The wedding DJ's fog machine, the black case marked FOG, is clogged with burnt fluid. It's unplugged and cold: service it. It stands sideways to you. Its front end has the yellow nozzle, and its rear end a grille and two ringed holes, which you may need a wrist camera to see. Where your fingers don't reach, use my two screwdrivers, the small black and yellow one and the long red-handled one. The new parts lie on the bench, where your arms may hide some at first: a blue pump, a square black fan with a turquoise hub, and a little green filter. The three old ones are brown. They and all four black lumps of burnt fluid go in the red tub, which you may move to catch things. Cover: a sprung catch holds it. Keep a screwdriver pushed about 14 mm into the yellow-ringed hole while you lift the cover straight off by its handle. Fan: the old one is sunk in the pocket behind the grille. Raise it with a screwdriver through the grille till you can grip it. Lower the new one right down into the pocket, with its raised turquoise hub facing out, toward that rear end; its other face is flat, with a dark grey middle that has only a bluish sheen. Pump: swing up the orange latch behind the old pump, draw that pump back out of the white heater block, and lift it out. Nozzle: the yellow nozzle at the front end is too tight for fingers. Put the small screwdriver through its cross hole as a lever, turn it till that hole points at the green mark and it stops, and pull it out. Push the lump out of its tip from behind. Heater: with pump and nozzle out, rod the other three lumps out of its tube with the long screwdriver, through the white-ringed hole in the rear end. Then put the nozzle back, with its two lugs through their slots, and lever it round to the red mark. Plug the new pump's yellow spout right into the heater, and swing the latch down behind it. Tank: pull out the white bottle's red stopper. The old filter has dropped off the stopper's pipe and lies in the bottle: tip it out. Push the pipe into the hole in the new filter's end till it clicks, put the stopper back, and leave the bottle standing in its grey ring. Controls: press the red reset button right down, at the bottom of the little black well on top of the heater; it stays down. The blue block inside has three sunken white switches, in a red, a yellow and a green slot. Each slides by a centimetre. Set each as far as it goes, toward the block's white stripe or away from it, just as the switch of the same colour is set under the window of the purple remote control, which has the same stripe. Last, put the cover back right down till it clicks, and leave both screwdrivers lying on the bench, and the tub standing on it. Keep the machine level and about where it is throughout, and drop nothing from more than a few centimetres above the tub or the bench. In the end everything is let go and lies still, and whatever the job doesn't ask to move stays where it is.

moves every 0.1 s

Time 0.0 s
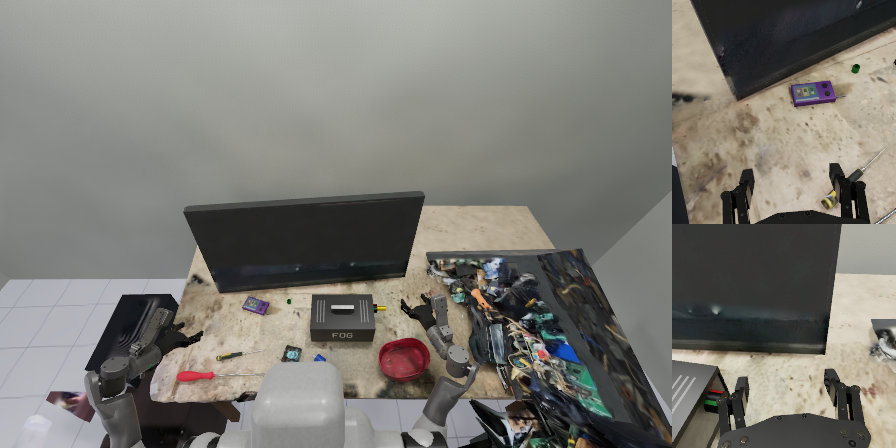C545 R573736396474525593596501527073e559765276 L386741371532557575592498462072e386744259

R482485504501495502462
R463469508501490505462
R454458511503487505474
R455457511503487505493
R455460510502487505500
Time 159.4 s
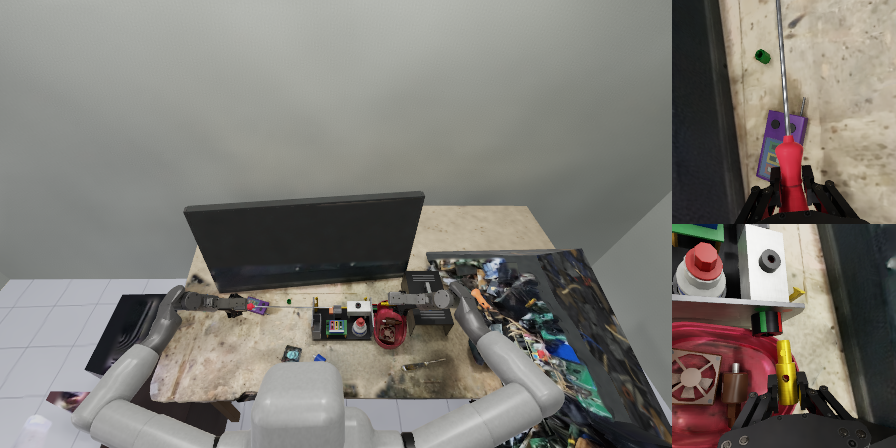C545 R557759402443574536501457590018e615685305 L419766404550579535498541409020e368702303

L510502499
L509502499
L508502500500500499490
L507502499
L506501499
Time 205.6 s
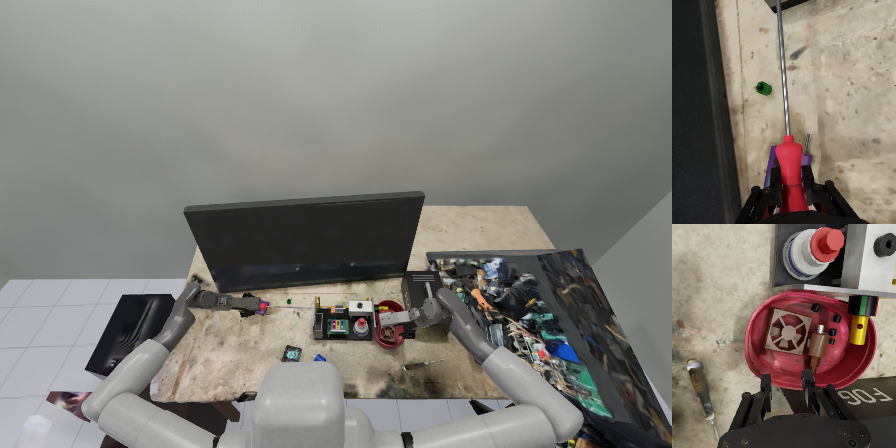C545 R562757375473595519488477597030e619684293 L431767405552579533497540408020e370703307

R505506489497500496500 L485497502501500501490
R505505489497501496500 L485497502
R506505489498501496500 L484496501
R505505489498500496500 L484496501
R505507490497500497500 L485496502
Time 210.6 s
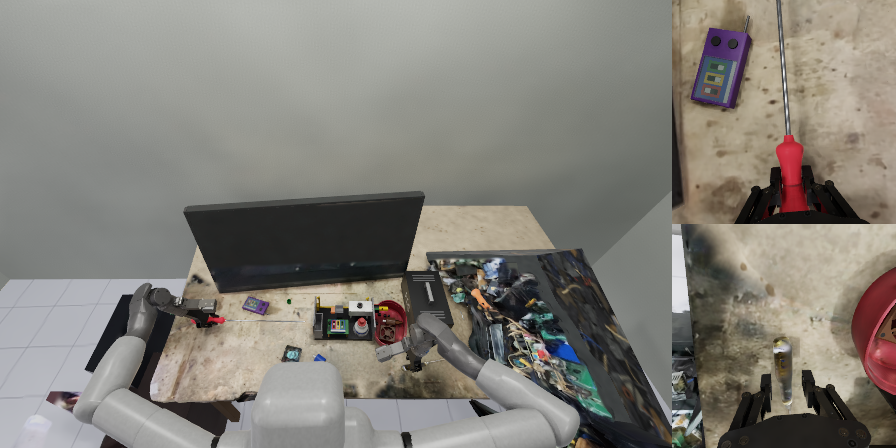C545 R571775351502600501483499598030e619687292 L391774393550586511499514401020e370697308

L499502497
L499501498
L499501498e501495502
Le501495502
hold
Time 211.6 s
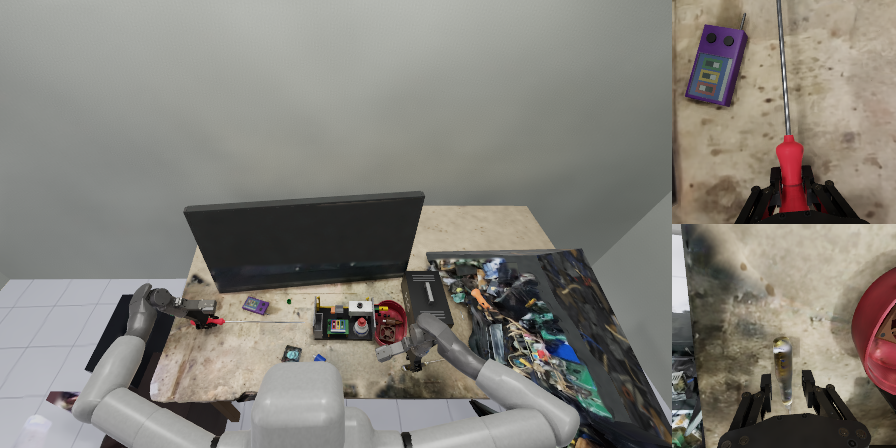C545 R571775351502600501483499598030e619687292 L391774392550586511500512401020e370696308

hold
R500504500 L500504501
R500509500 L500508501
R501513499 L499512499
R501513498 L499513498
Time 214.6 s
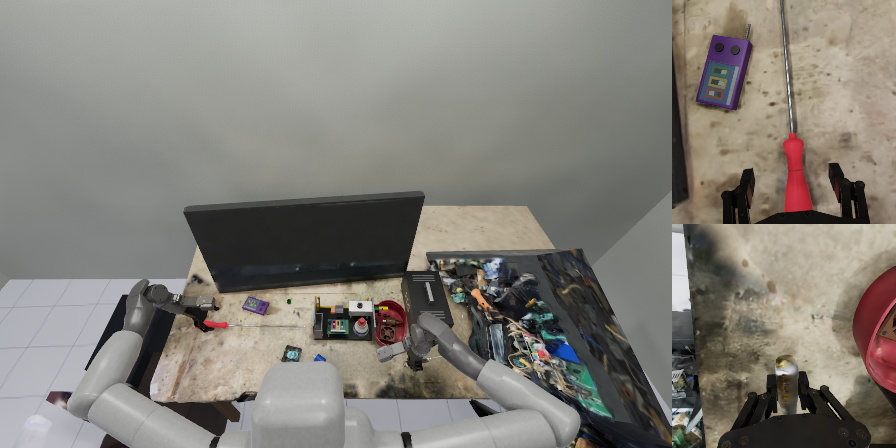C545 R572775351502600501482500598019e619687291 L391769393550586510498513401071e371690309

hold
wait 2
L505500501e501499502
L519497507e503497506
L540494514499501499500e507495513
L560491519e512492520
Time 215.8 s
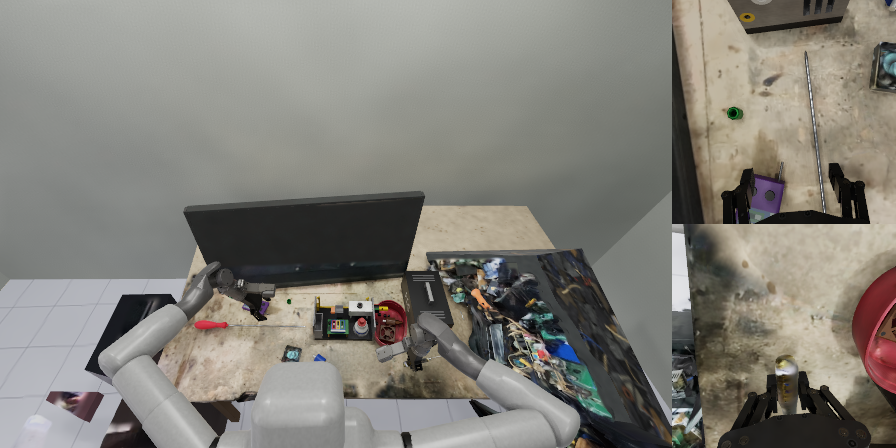C545 R572775351502600501482499598019e619687291 L445765399545589504495507400071e385681326

L580507468496505512500e535478527
L567512458497506515500e537478524
L550515451498507518500e538479520
L535516448499507520500e538480517
L520515450501507520500e537481513
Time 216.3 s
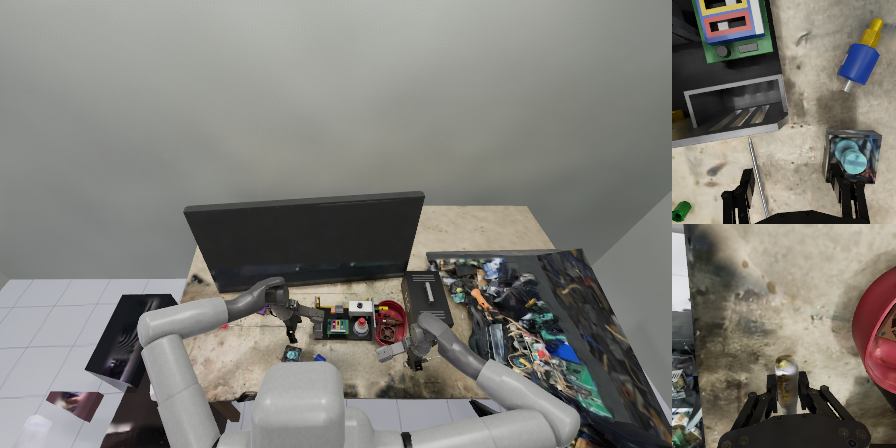C545 R572775351502600501482499598019e619687291 L472772378517599498486501401071e403671337

L507513454502507520500e534483510
L497510461503506519500e530486507
L493507468503506516500e525489505
L491504477502505512500e519491503
L494502487501503507500e511495501
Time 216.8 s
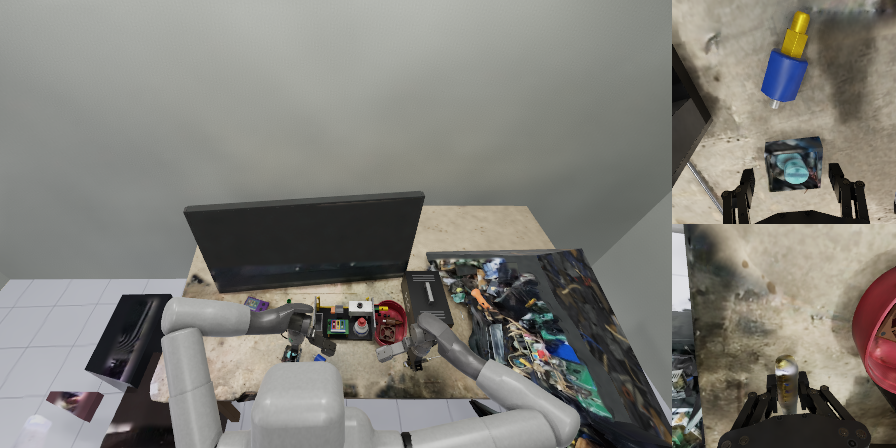C545 R572775351502600501482499598019e619687291 L471776363491600502477500403071e416665340

L497500495501501503500e504498500
L499500498
hold
hold
hold
R499495502502501503490 L499503499500500502500
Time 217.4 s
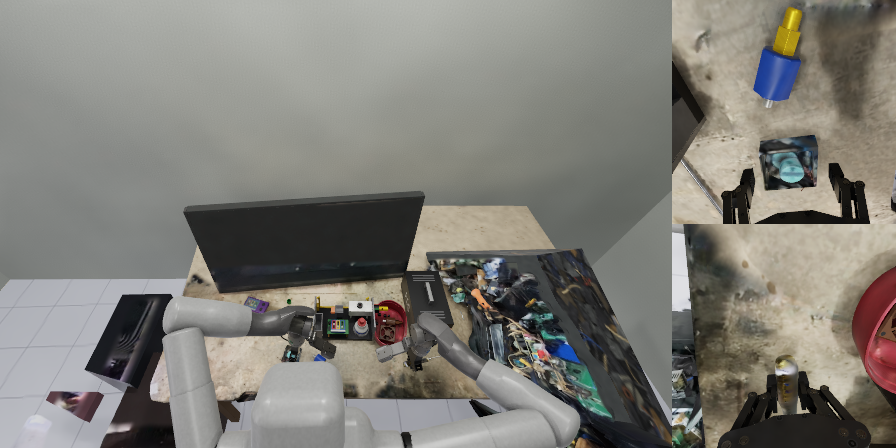C545 R572775351502600501482499598019e619687291 L470776362488599503477500403071e417665341

R497491503504502507490 L499506500500499504500
R496489504505503508490 L500509500
R495489505505503508490 L500512500
R495489505505503508490 L499513499e507501502
R496489504505503508490 L498513499e507500502
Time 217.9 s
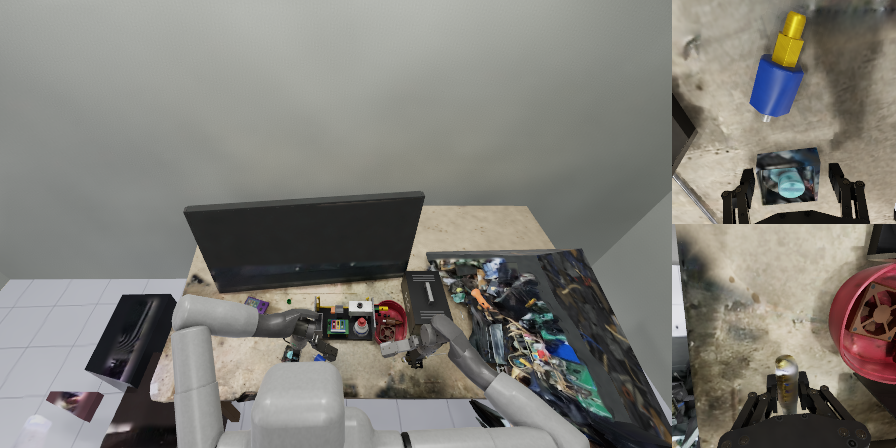C545 R569769353488599510488489599019e621692281 L470781361485599503477500403071e421667343

R496489504505503508490 L498511501
R496489505506503508490 L499511500
R496489505506503508490 L499507499500500500460
R496489504505503508490 L499503500500500500460
R496489504505503508490 L499501500500500500460
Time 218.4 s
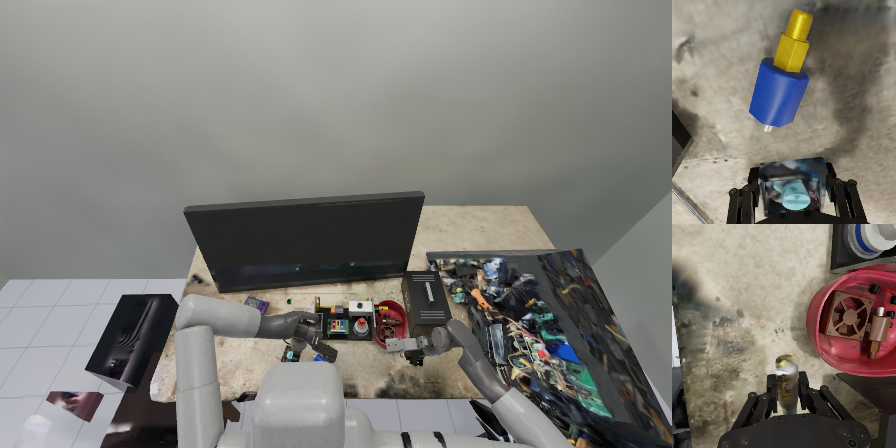C545 R567763356475595520495478598019e620697272 L470784362485599504477500403059e422668343

R496488504505503508490 L499501499500500500460
R496488504505503508490 L499496499500500500460
R496489505505503508490 L499491500499500500460e503488495
R496489504505502508490e497502485 L500488501499499497490e495487493
R496489504505502508490e497500485 L500488503501499494490
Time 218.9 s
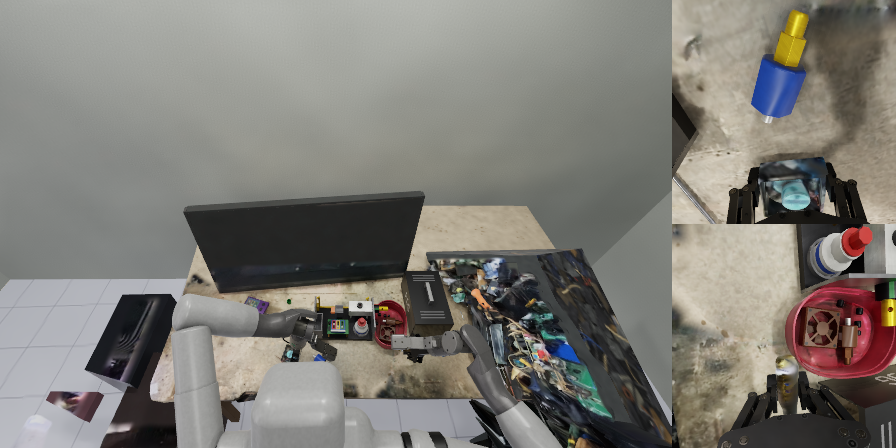C545 R564757358462588530503469595019e619701265 L470781362488599503478500403059e419665341

R498491502504503507490 L500490500500498489490
R497490503505503508490 L502490499500497485490
R496489504505503508490 L502491501500496483490
R497489504505503508490 L503491500500496481490
R496489503505503508490 L502492500499495481490e450520479
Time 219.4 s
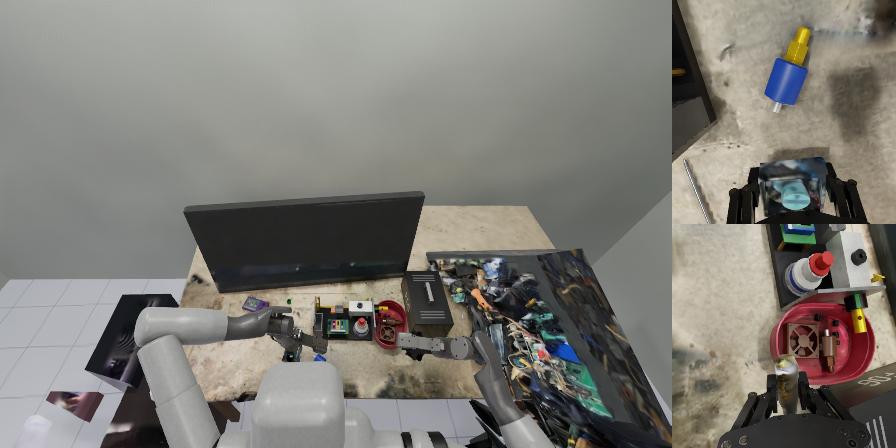C545 R562751360452579539513462592019e617704258 L471777362516599503484506401059e400667334

R496489503505503508490e496500487 L501494500499495481490e452525477
R496489503505503508490e497498488 L504495498499496480490
R498491502504503507490 L503494498499496481490
R497491503504503507490 L501495499499495481490
R496489504505503508490 L501496499499495481490e468529471
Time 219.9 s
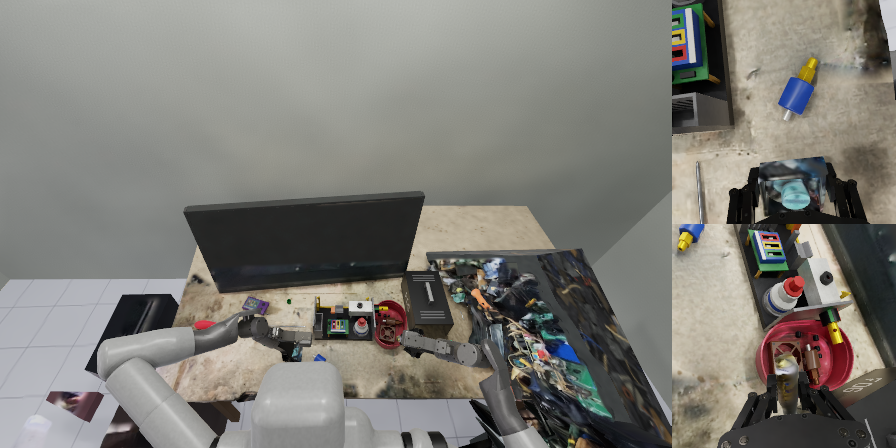C545 R560745362444567548523457587019e615705252 L473773362549587505494509401059e381678321

R496489503505503508490 L501497498499496481490e472531471
R496490503505503508490 L503496498498496480490
R496490503504502508490e497496492 L501497499498496481490
R497490503504502507490e498493493 L500498500499495483490
R500496501502502504490 L499501499499497489490
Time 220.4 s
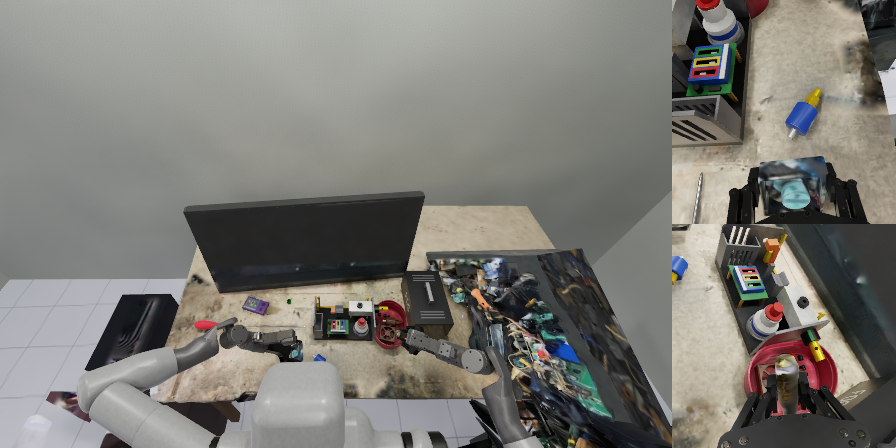C545 R558740364438555556533454582019e613706248 L475771362574567508503508400059e371689310

R500496501502502504490 L499501499499497490490
R498494502503502505490 L500500500499497488490
R497493502503502505490 L499501499499497488490e495515489
R497494501503502505490e500491496 L499501500499497489490e496514491
R498494501503501505490e500488496 L500500500499498489490
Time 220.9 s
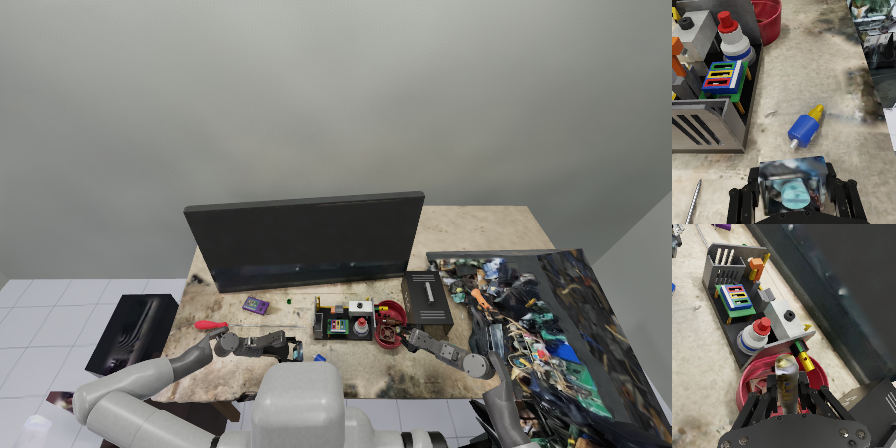C545 R556736366436547561540452578019e612705246 L475770361585552510508506401059e369694306

R499499500501501504490 L500500500499498490490
R499498502501502503490 L499501500499498492490
L499502499499498496490
R499498500501500502490 L499502499499498496490
R500497500502501503490e501490499 L500500500500499494490
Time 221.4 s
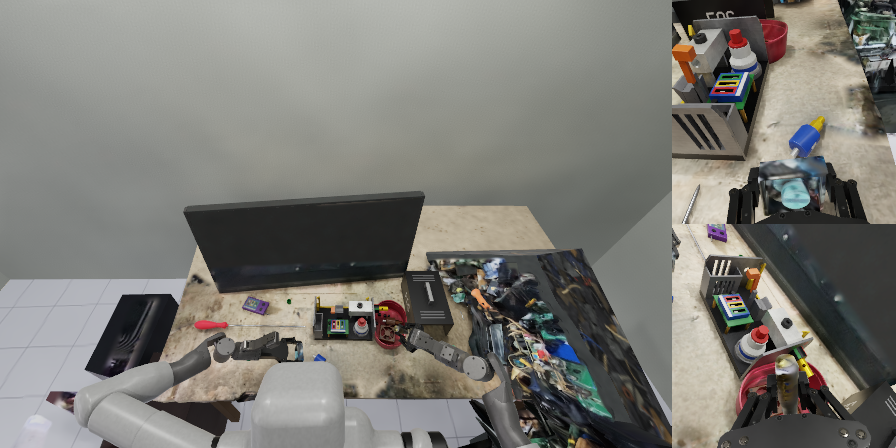C545 R555734366435543563543452577019e612704245 L476770361591540512512504401059e369697305

R500497501502501503490e501488498 L499502500500499493490
R500500500500501502490 L500502499499498493490
R499498501501501503490 L500502499499498493490
R500498501 L500501499499499495490
R499498500501501503490 L500502499499499495490
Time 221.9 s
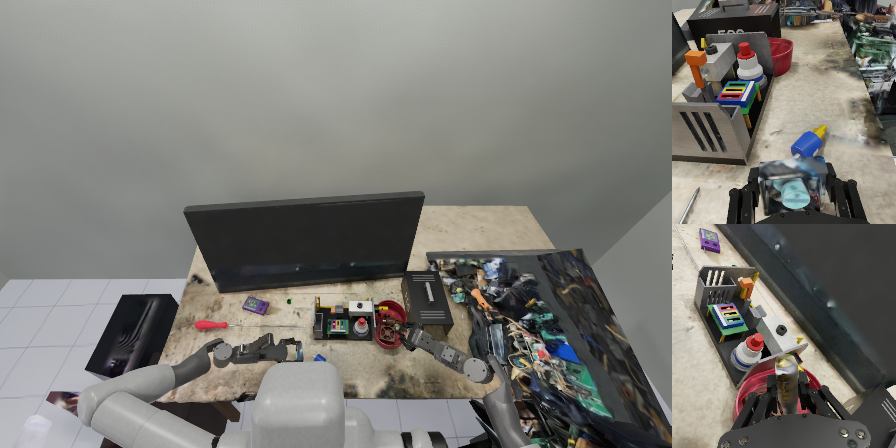C545 R555732367434537565547452575019e612701245 L476770362595528515515502401059e369700306

R499497501502501503490e501490499 L501501499500499493490
R499497501502501503490e501488500 L500502499499499492490
R498499500501501503490 L500502499499498493490
R498498501501501503490 L500502499499498493490
L500502499499499496490
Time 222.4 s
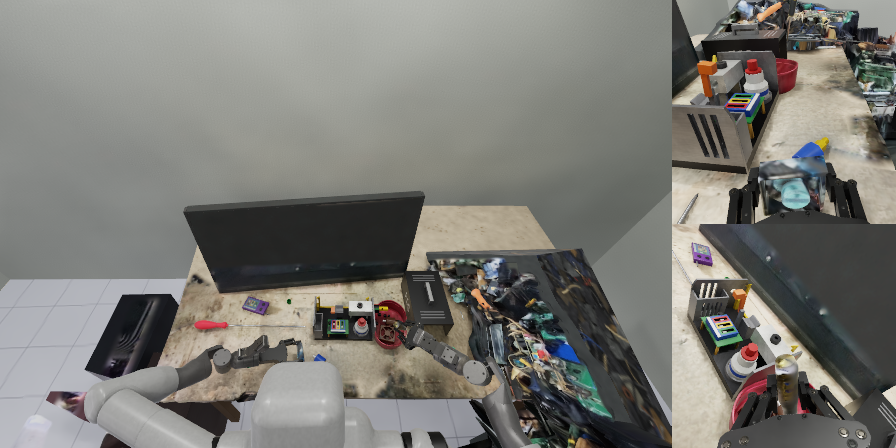C545 R554731367433532568551453572019e613699244 L476769362597516518518500402059e370702308

L499503499
hold
hold
R499497501503501504490 L500505499
R497493503505503507490 L500510498
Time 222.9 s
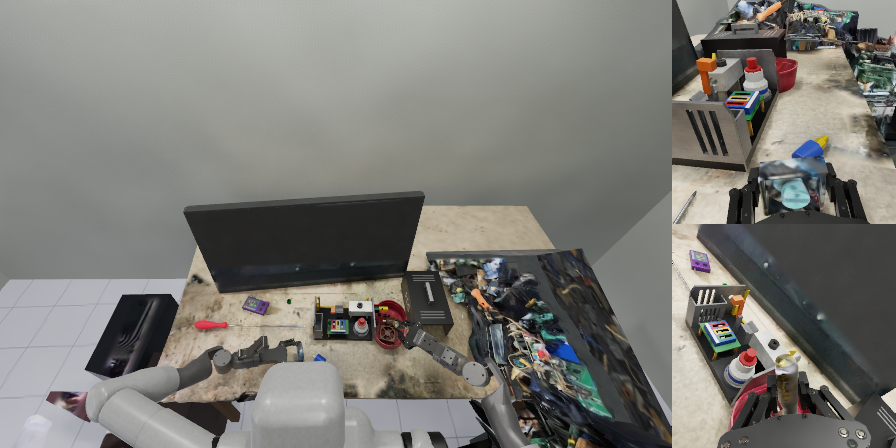C545 R554729368433527569553452570019e613698244 L476771361597516517518499402059e371703309

R498493503504503508490 L500511498
R496492502504502508490e501492502 L500509499
R497492503504503507490e503490503 L500505500
R496496503504503507490 L499505500
R493493504507504511490 L499505500500500500514
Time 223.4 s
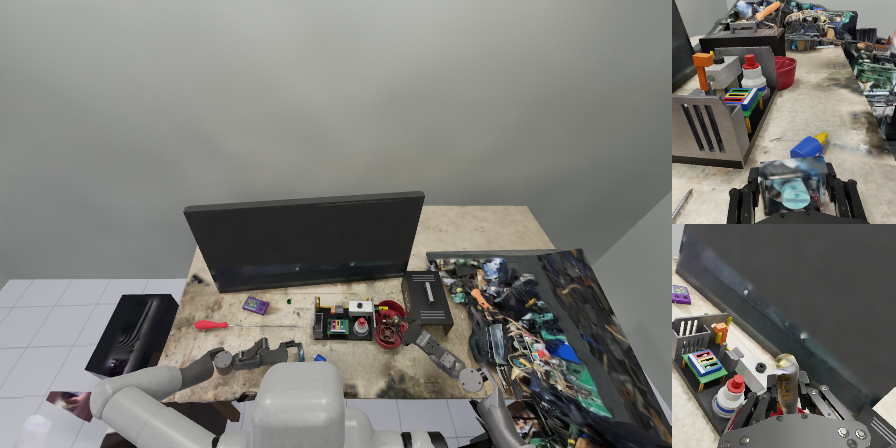C545 R552724370435510575564455562019e613697246 L476772361597515517517500402059e371704310

R492493505508504514490 L499504500500500500514
R491496506508504515490e511494524 L499504500499500501512
R492501507509505515490e514492536
R493511504505503512490 L495498499e496501492
R494515502503502509490 L490497498e495500489
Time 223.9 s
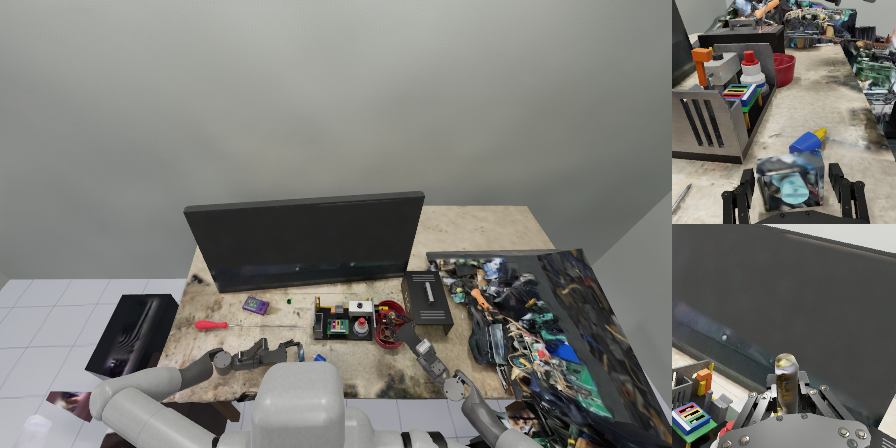C545 R549723373442482580579464549019e618695259 L475773361597516517517499401071e371705309

R496513503504502507490 L487497498
R495513503504502507490e508494547 L488496498
R496514504504502507490e505494553 L489494499
R493518502502501507490 L490494499
R495514501501500504490 L493496500
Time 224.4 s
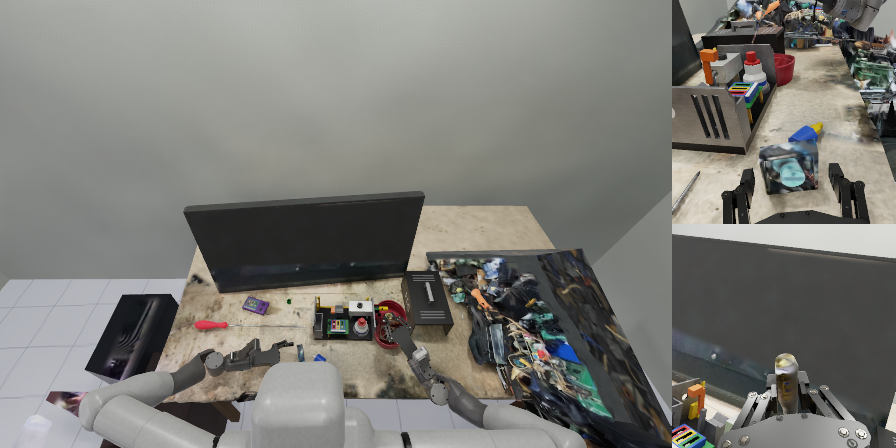C545 R547727375449468580586472543019e621694281 L469771360597516517517499402071e369703304

R496511501501500503490 L494496500
R499510502503502504490 L494494499
R497511501502501504490 L493494499
R497509501 L494495500
R499504500 L494495500
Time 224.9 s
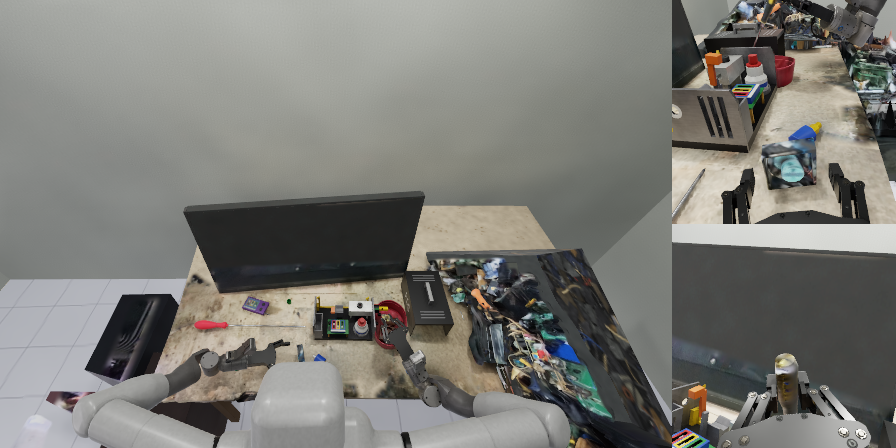C545 R546731376453463580588476541019e619697291 L466769359597515517517499402071e368702301

Re501505494 L495495500
Re501506493 L496495500
R502502500 L496496500
R501502500 L496496500
L496496500
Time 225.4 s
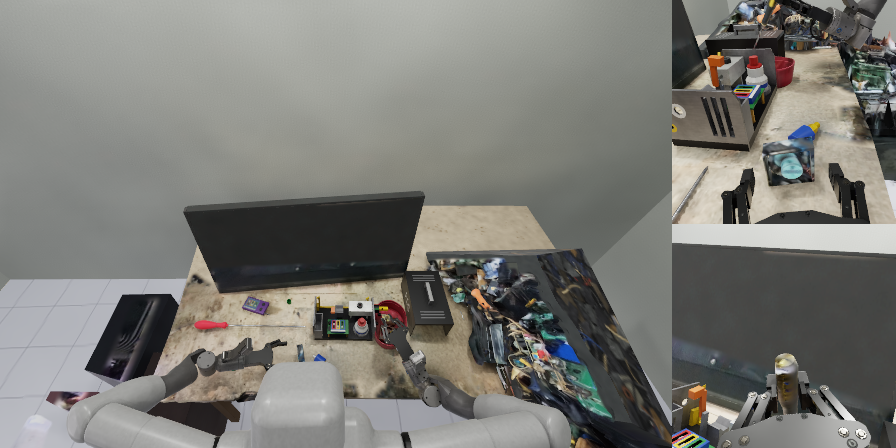C545 R546731376453463580588476541019e620698290 L464768359597516517517499402071e367701299

L497496500
L497496501
L497496501
L497496501
L497496500
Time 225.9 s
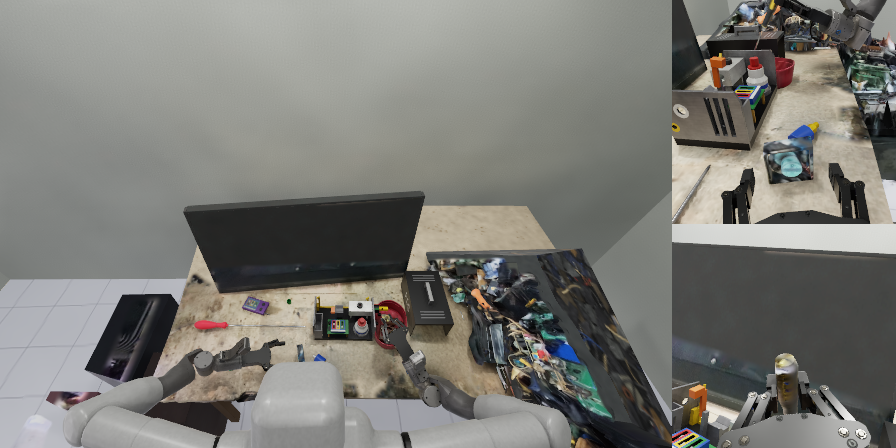C545 R546731375452463580588475541019e620698290 L462767359597516517517499402071e366701297

L497495500
L497495501
L497495501
L497496500
L498497501
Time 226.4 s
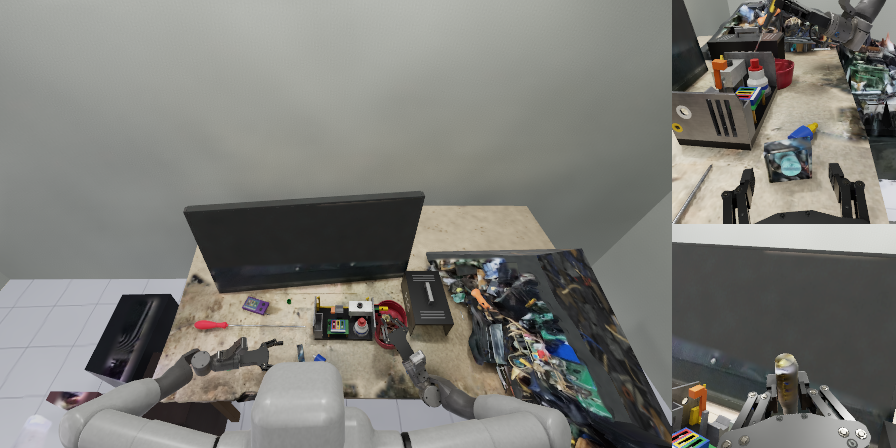C545 R546731376452463580588475541019e620698289 L461765358597516517517499402071e366700296

L500498501
hold
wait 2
R503498505500500501490
R506496509499499503490
R506494510499498503490
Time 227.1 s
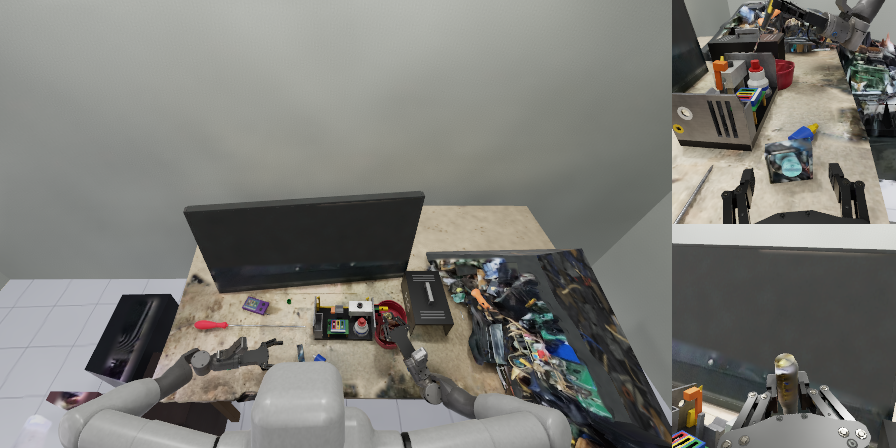C545 R548730378453463580588478542019e620698290 L461765358597515517517499402071e366700295

R505494508499498502490
R505495506
R504498505500500502490
R503500506
R501501504
